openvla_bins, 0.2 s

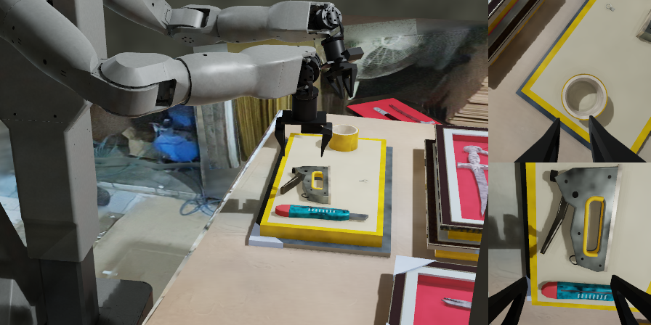R 138 -27 1790, 0 88 48, 100 4 -8, 85. L 276 -186 2069, 23 97 -7, -91 19 -38, 29. Base. Camera 892, 0 -91 -42

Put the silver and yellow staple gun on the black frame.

done
